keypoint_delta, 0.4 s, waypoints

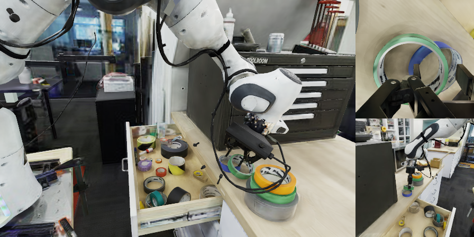R 219 386 621, -21 92 32, -76 -36 54, 46. Camera 439, 1 36 93, 100 -4 0

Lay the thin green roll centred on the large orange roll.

R497499501469486521529515477
